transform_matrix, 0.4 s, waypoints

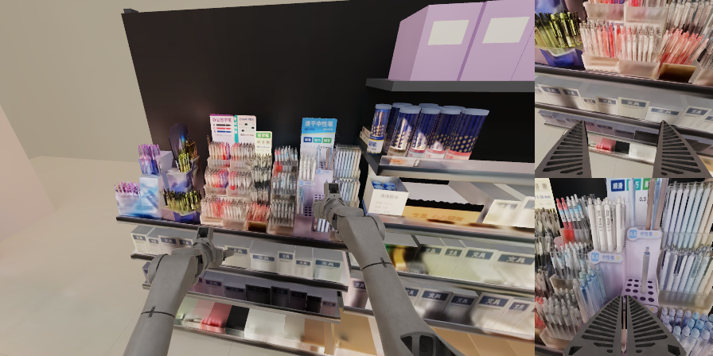R 658 -194 193, 92 0 -39, 0 -100 -1, 5. L 533 221 44, 77 -1 -64, -1 -100 0, 119. Base. Camera -108 23 678, 90 -1 -44, -1 -100 -1
right matrix: 0.389 -0.004 0.921 0.658 -0.009 -1.000 -0.001 -0.194 0.921 -0.008 -0.389 0.193; gripper: 0.005
left matrix: 0.638 -0.011 0.770 0.533 -0.006 -1.000 -0.010 0.221 0.770 0.002 -0.638 0.044; gripper: 0.119
base: 0.000 0.000 0.000

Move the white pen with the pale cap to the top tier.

right matrix: 0.391 0.002 0.920 0.666 -0.004 -1.000 0.004 -0.194 0.920 -0.005 -0.391 0.341; gripper: 0.001
